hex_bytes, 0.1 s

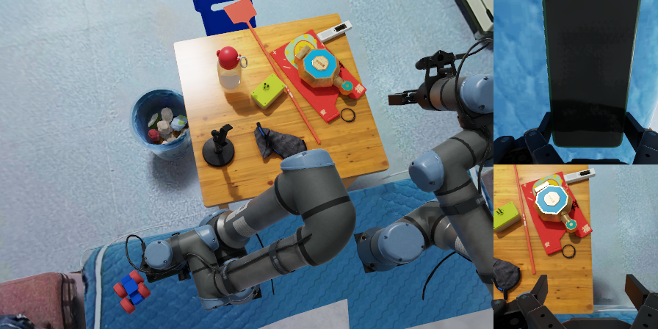R 436 939 496, -11 88 46, 98 1 21, 88. L -217 1346 83, 7 100 2, -31 0 95, 79. Camera 1357, 0 95 30, 100 0 0

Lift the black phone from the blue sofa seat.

8008008008008008000008018007B5800800800416
